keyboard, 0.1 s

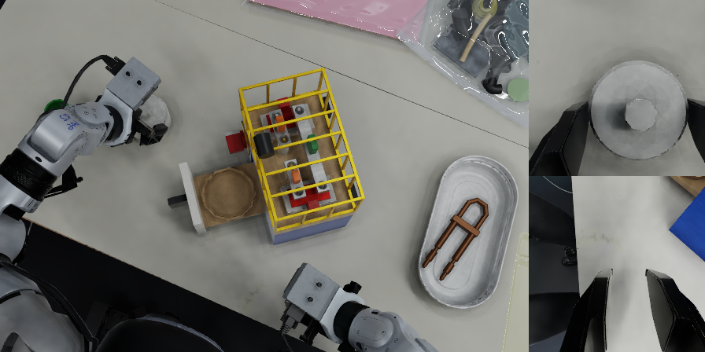R 43 878 65, -57 74 34, 52 0 86, 24. L -178 909 334, 33 85 42, 78 0 -63, 66. Camera 940, 0 97 26, 100 0 0

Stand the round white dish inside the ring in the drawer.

L> x41
